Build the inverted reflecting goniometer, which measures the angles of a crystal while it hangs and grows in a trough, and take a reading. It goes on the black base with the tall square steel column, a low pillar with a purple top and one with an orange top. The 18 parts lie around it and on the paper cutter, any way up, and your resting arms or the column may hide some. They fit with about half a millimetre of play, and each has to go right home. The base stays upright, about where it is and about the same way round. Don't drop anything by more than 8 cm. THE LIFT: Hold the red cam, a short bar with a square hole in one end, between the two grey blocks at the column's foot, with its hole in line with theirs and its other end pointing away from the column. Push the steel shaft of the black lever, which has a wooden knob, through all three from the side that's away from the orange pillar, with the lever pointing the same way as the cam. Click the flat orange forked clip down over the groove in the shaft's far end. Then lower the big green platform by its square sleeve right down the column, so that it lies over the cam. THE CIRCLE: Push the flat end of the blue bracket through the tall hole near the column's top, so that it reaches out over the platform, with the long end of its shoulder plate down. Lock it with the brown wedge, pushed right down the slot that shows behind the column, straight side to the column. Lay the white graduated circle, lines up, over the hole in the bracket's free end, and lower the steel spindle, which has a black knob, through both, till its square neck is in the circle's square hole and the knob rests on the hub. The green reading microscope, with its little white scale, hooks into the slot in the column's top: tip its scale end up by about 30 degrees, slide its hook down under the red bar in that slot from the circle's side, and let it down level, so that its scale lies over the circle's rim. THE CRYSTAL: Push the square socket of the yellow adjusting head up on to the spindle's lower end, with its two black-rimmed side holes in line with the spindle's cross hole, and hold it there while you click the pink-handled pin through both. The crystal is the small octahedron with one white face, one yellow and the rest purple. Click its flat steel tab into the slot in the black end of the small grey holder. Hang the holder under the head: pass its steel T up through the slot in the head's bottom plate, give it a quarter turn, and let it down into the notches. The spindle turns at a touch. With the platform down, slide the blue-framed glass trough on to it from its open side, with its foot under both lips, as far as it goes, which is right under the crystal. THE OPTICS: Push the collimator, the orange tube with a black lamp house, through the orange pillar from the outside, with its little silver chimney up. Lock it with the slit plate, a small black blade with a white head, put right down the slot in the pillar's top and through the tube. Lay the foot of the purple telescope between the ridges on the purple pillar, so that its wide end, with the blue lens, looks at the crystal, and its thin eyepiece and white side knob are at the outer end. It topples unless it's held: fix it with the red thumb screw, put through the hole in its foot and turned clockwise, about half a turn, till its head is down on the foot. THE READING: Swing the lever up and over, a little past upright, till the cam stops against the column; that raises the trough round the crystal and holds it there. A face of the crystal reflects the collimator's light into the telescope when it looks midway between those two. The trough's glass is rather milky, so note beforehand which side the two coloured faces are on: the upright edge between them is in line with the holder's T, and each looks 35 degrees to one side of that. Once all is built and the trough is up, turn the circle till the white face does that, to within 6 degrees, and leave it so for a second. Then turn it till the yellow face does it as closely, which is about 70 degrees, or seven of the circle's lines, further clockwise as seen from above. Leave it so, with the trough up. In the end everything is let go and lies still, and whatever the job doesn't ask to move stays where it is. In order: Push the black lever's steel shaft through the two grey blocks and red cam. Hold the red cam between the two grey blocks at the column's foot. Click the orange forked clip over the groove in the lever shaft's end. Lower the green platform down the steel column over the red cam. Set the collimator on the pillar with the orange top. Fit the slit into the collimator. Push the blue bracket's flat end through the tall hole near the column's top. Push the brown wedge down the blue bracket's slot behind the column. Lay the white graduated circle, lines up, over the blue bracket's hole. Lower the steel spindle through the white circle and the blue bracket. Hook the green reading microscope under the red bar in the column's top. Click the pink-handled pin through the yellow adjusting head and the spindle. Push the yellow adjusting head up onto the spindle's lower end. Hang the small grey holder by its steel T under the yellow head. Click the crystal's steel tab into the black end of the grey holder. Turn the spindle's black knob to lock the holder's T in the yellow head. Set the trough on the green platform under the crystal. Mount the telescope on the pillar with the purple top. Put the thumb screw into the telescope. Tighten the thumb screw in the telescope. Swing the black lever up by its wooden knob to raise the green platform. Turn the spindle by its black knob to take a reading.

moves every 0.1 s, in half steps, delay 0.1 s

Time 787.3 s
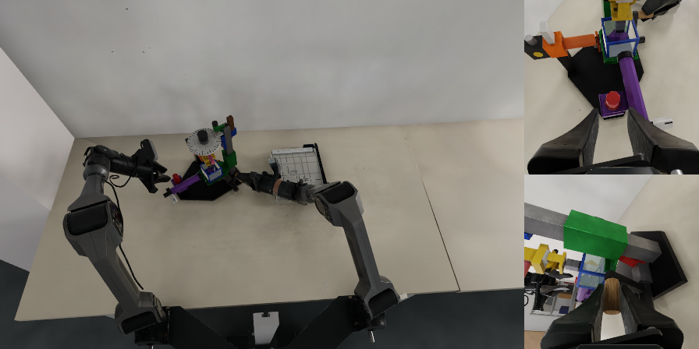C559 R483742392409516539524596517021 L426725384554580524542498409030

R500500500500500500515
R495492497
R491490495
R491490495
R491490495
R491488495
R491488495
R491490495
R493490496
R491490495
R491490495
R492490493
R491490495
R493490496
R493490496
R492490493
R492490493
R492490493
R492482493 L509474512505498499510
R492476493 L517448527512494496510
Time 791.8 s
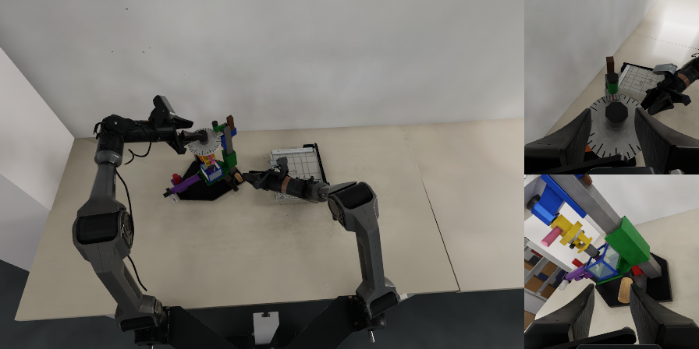C559 R491732388411522540544565562036 L457682395573554542549501413046

R503470476542490477500 L505506499
R503470476542488477500 L505506499
R503472476542488477500 L505506499
R503472476542488477500 L505506496
R501480479528492484500 L504504498
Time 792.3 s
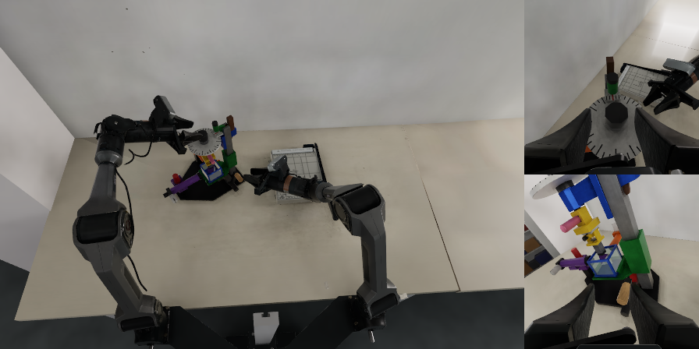C559 R493728386412525541548536580036 L457682395574553542549500413046

R501480479524492487500 L504502498
R500480477524492487500 L503500499
R499480478524490487500
R499478478527490486500
R500478477528490484500
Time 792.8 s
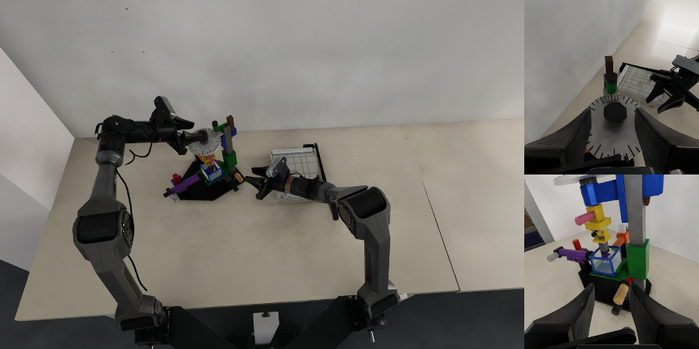C559 R494726384413526541546517587036 L457683395574554541549500413046

R502480478528492484500
R500484481518494490500
R496488484509496496500
R497490486
R494490487
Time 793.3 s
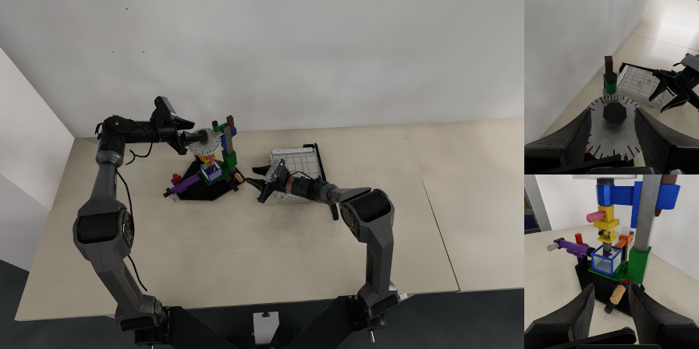C559 R495725383414528542544503590036 L457683395574554541549499413046

R496488488
R496488488
R495488490
R495488490
R495488490
R495488490
R495488490
R496490491
R499492495
R501496498
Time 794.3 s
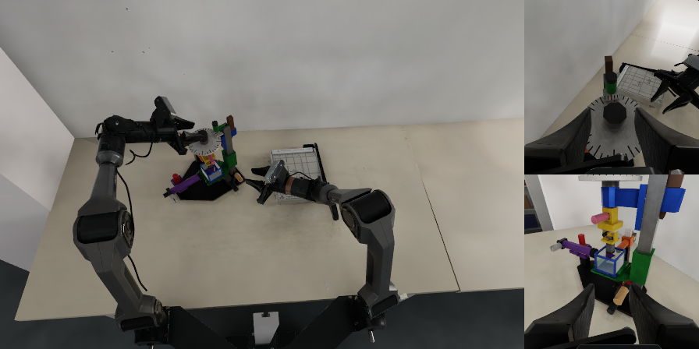C559 R494724382413527541544503590036 L457683395574554541549499413046

hold
hold
hold
hold
hold
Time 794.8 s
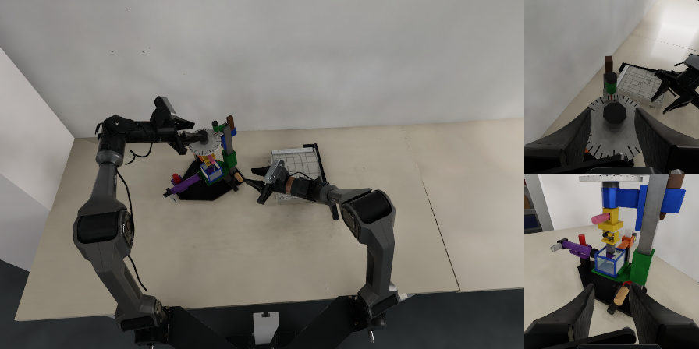C559 R494724382413527541544503590036 L457683395574554541549499413046

hold
hold
hold
hold
hold
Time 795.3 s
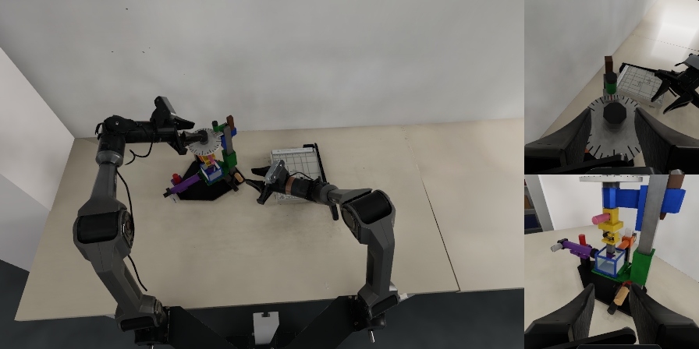C559 R494723382413527541544503590036 L457683395574554541549499413046

hold
hold
hold
hold
hold
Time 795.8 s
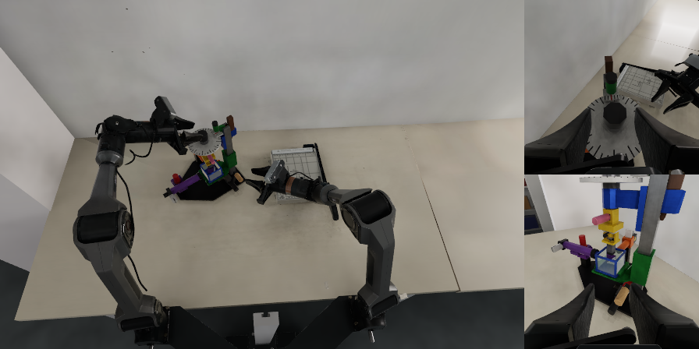C559 R494723382413527541543503590036 L457683395574554541549499413046

hold
hold
hold
hold
hold
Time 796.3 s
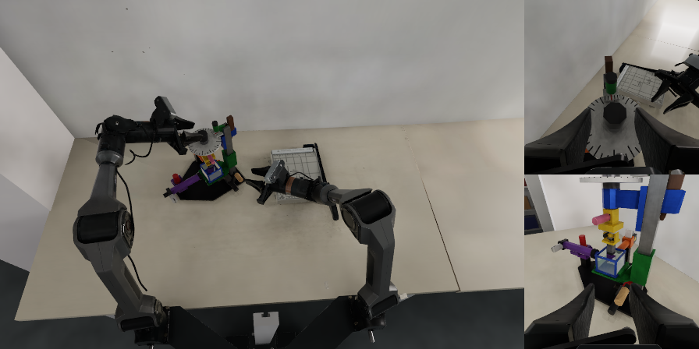C559 R494723382413527541543503590036 L457683395574554541549499413046

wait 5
L504514500
L509526501
L509530501
L509530508
L507524516
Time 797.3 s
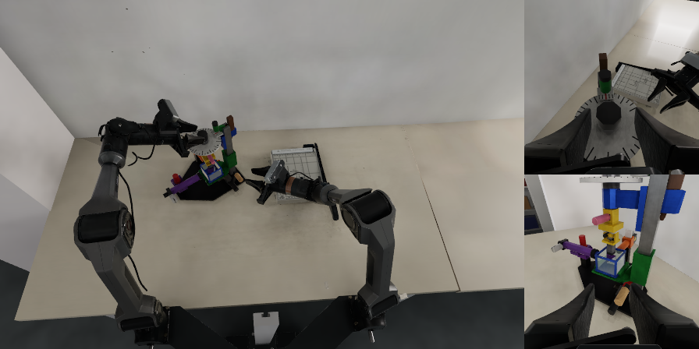C559 R494723382413527541543503590036 L459685394575553538547497412046

L506518520503494502500
L506520520503494502500
L509524520503494502500
L509522520502494504500
L503518518502494504500
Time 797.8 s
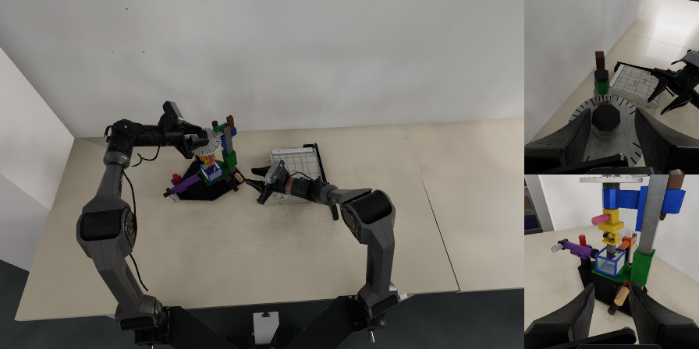C559 R494723382413527541543503590036 L462688395576553538546498411046

L500512516503494502500
L493508515503494502500
L493508515503494502500
L493506515503494502500
L493506515503494502500
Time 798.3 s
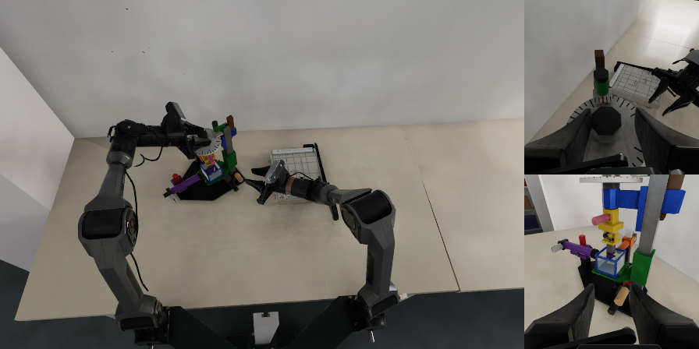C559 R494723382413527541543503590036 L463689396576553538546497411046

L492504514503494502500
L492504514503492502500
L493502512503492502500
L493502512503494502500
L492502514503494502500
L492502514505494503500
L492502514505494503500
L492502514505494503500
L490502517505492503500
L488504521507490504500
L489504519505490503500
L489504519505490503500
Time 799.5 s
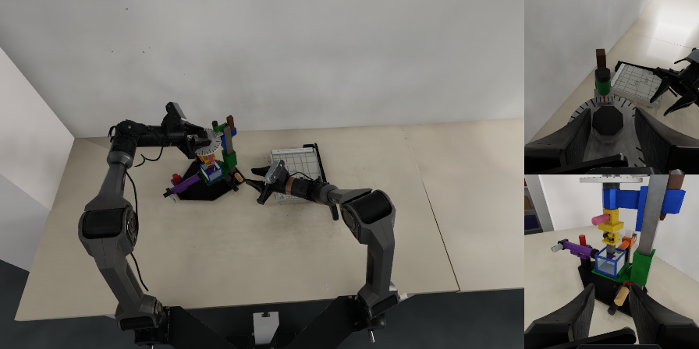C559 R494723382413527541543503590036 L463689396575553539547498412046

L491504515505492503500
L493504512503492502500
L493504508502496501500
L496502502
L497500501500498500500
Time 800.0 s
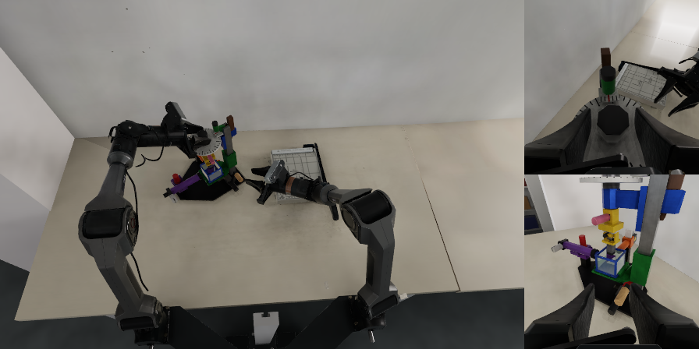C559 R494723382413527541543503590036 L462690397574554540548499413046

L498500499500500500500
hold
hold
L497498505
L496498507
L496498507
L496498507
L496498507
L496498507
L494498506
L495500504
L496500502
L496500502
L496500502
hold
hold
L496500502
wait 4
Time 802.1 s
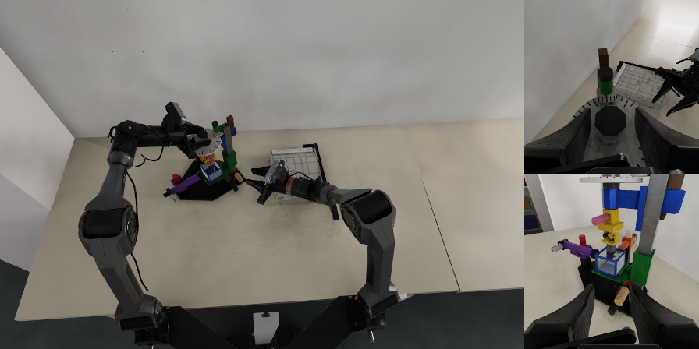C559 R494723382413527541544503590036 L463690397575554539548498412046

L500500500500498500495
L500500500500500500495
L500502500500500500492
L501500498500500500492
L501500498500500500492
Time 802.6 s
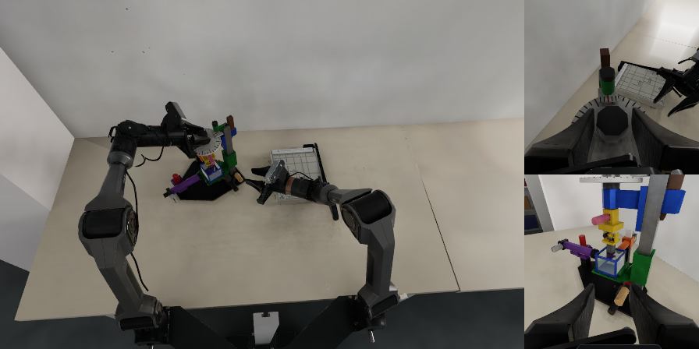C559 R494723382413527541544503590036 L462690397574553540548499412035

L501502498500500500492
L499502497500500500492
L500502496500500500492
L502502497499502502495
L502500497499502502495
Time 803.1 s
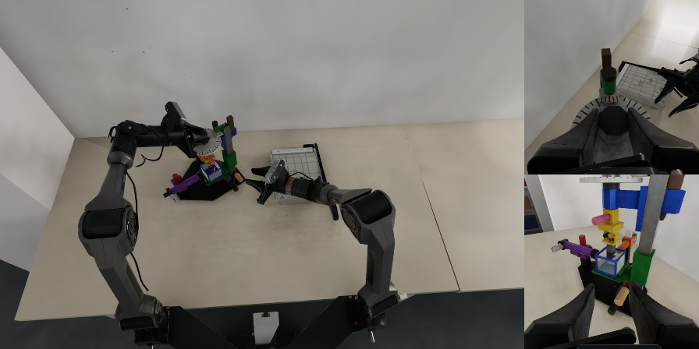C559 R494723382413527541544503590036 L462690397574553541549499413030

L502500497500502500506
hold
hold
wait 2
L498500499500486500500
L496500502500470500500
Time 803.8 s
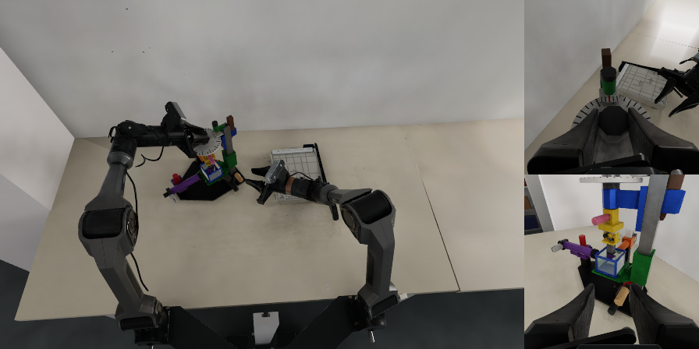C559 R494723382413527541544503590036 L462690397574553542550499413030

L496502502498458499500
L496502502498454499500
L496502502498452499500
L495502501498452499500
L495502501498452499500
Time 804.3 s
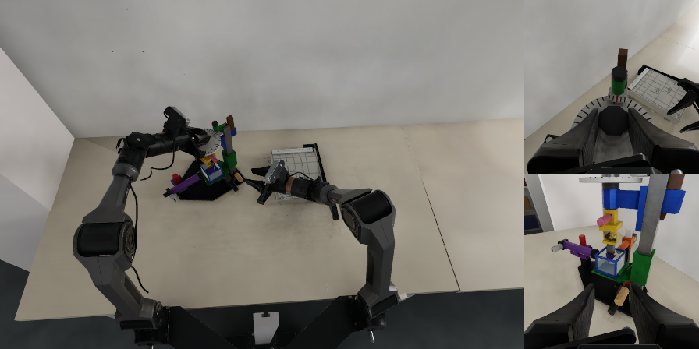C559 R494723382413527541544503590036 L462690398558553562574499432030

L495502501498452499500
L495502501498454499500
L496500500498458499500
L496500500500464500500
L497502498500470500500
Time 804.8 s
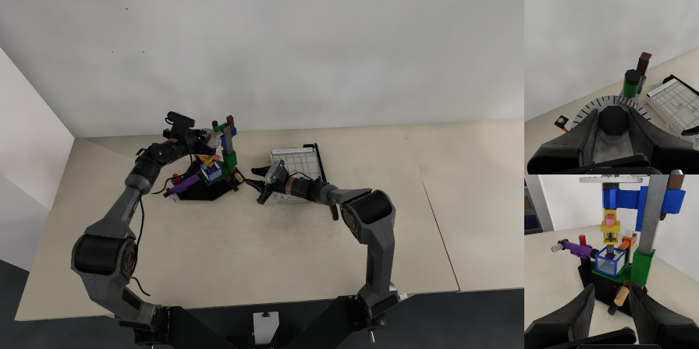C559 R494723382413527541544503590036 L462690399536554576591499458030

L497500498500476500500
L497502498500478500500
L498502496500480500500
L498502496500482500500
L498502496500482500500
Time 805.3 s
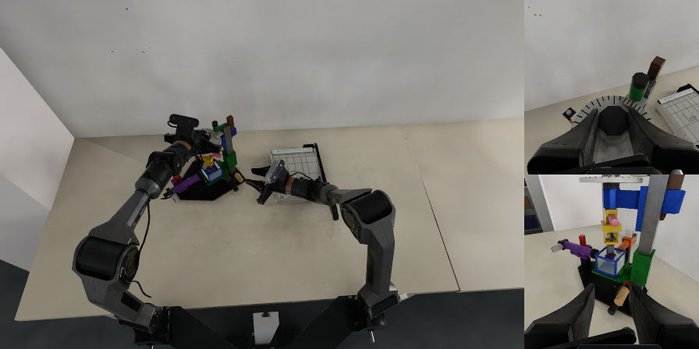C559 R494723382413527541544503590036 L461690399523554581596499473030

L498504496500482500500
L498504496500478500500
L498504496499476502500
L496504495497468501500
L495504497497462501500
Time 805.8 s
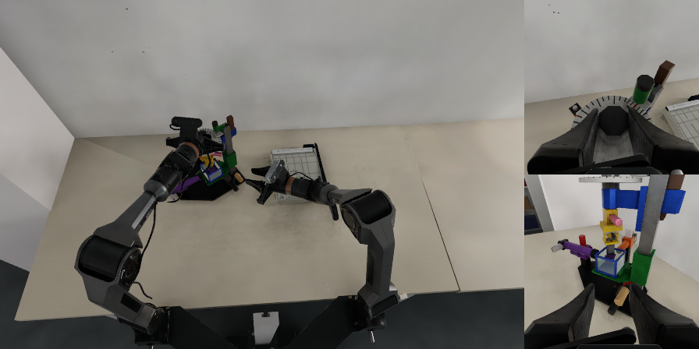C559 R494723382413527541544503590036 L461690399511554584599499488030

L493504496497454501500
L493504496497452501500
L493502496498450499500
L493502496500450500500
L493502496500452500500
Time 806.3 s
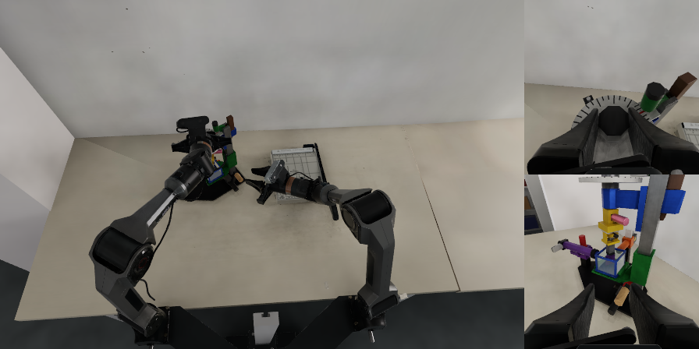C559 R494723382413527541544503590036 L460689399484555582598498520030

L494502494500454500500
L496502495499458502500
L496502495499460502500
L497502493499474502500
L499502495501486503500
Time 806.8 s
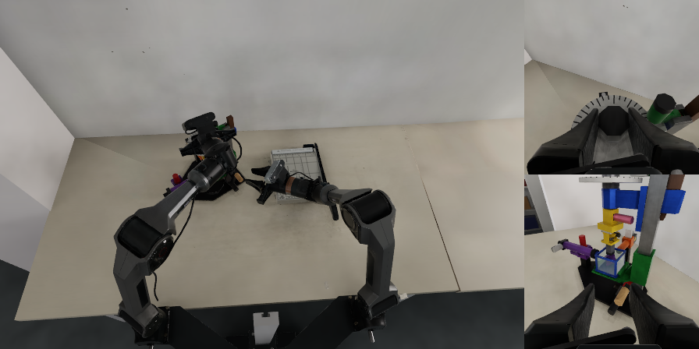C559 R494723382413527541544503590036 L460690399464555575590499544030

L498502496501494503500
L499502497
L500502496
L499502497
L499502497
L499502497
L499502497
hold
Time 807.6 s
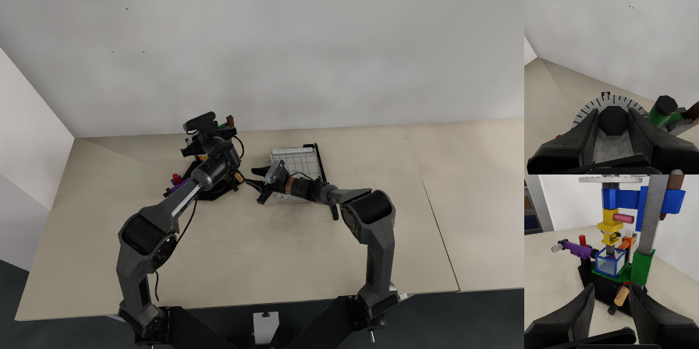C559 R494723382413527541544503590036 L460690399461555574588498547030

L499502497
hold
hold
hold
hold
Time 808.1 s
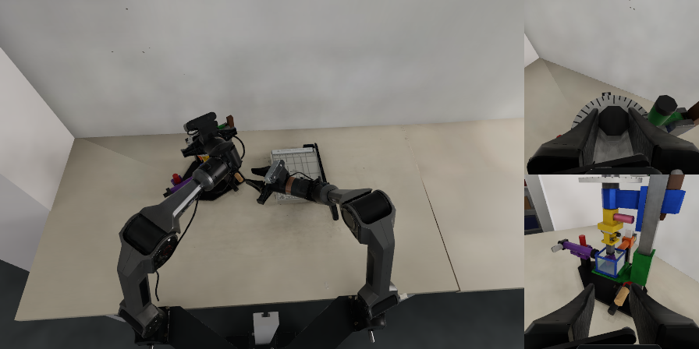C559 R494723382413527541544503590036 L460689399460554574588499548030

L499502497498500499515
L499502497500500500515
L503502502500516500509
L508500507501534498500
L508492510504548498500
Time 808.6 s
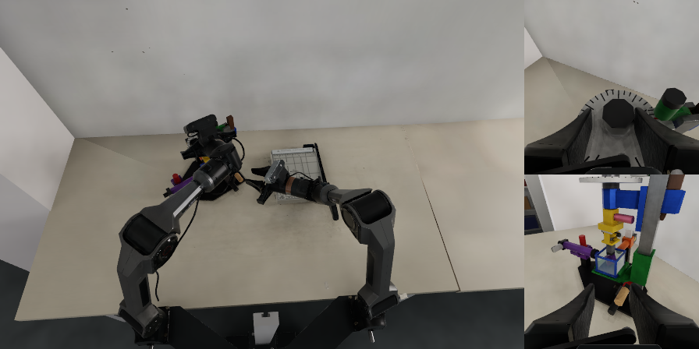C559 R494723382413527541544503590036 L459692398461555573589502546044

L507482511506552494500
L508478510508554495500
L512480507507554497500
L513480506507554497500
L513478506508554495500
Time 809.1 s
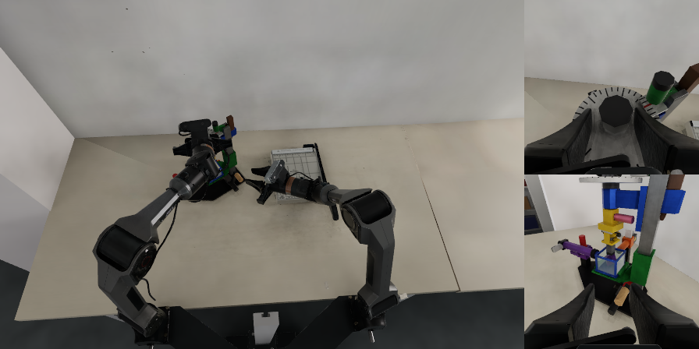C559 R494723382413527541544503590036 L460693398490557582599502511044

L511476505508550495500
L511474505509544494500
L511472505510538495500
L509472505510532495500
L506470506512526496500
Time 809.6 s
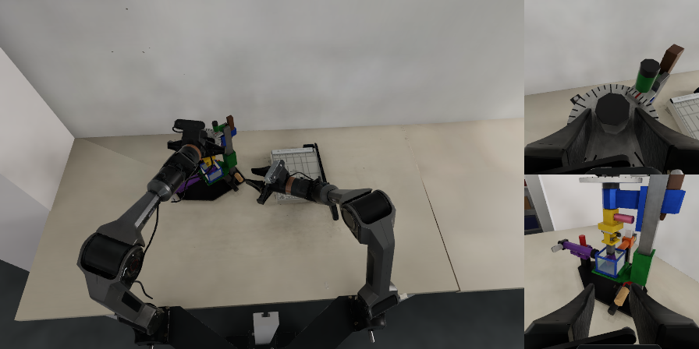C559 R494723382413527541544503590036 L461694398515559580598501482044

L503466507513522494500
L499464506513520494500
L496464507513518494500
L495464509514518497500
L493466508514520497500
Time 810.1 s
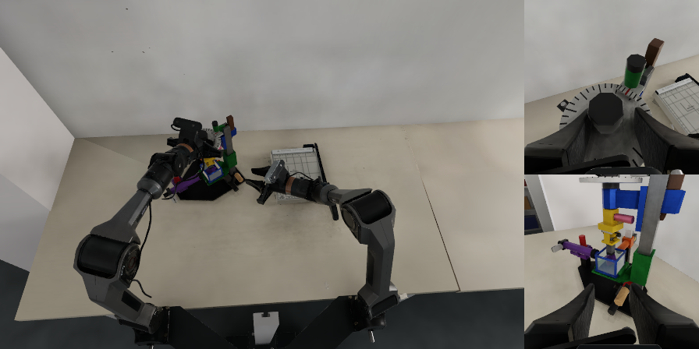C559 R494723382413527541544503590036 L463694397529558576594498466044

L493470508511524497500
L493470508511530497500
L495472509510536499500
L495474509510542499500
L496476507510544499500
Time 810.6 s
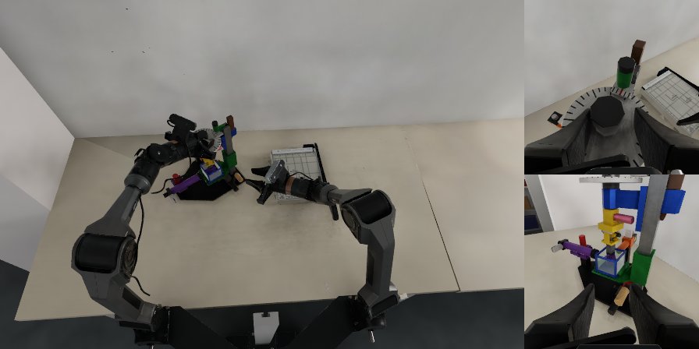C559 R494723382413527541544503590036 L463692397548557567582498443044

L497480505508544498500
L497480505508544498500
L495482504507544500500
L496482502507546500500
L495482501505546499500
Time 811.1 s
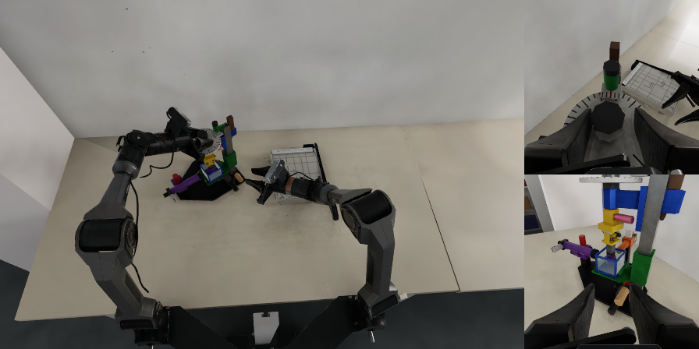C559 R494723382413527541544503590036 L463692397568556547558498419044

L493484503505528499500
L492486505505512499500
L490486508
L489486510505496499500
L489486510505496499500
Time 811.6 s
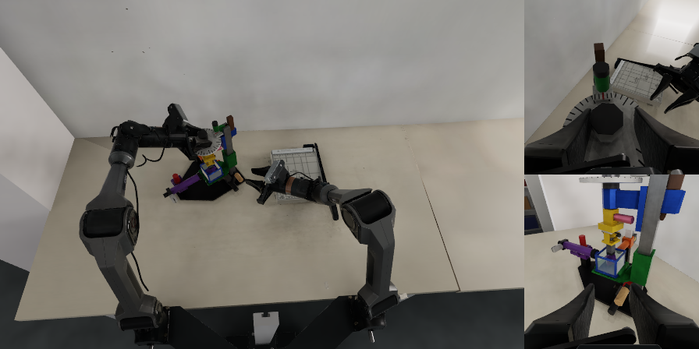C559 R494723382413527541544503590036 L463691396575555537546497411044

L489486510505496499500
L489486510505496499500
L489486510505496499500
L491486511505496499500
L492488509504496498500
L492490509504496498500
L493490508504496498500
L492490509504494498500
L492490509504494498500
L492490509504494498500
L492490509503494499500
L492490509503494499500
L492490509504494498500
L492490509504496498500
L491488511504494498500
L489486514504492498500
L489486514507492497500
L486484515507492497500
L486486515507492497500
